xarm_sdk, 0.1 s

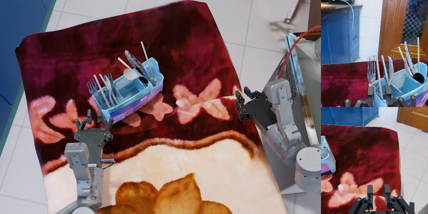R 507 -207 174, 88 23 -42, 25 -97 0, 17. L 525 162 160, 98 -18 -5, -17 -98 12, 17. Camera 177 63 1097, 34 -6 -94, -18 -98 0
right.set_servo_cartesian([507.4, -206.8, 174.3, -179.7, -65.0, 14.3])
right.set_gripper_position(210)
left.set_servo_cartesian([524.8, 162.3, 160.3, 113.9, -82.3, 56.2])
left.set_gripper_position(207)

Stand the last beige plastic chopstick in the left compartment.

right.set_servo_cartesian([507.3, -206.8, 174.1, -179.8, -65.0, 14.3])
right.set_gripper_position(218)
left.set_servo_cartesian([499.6, 175.2, 168.5, 115.9, -82.1, 54.2])
left.set_gripper_position(220)
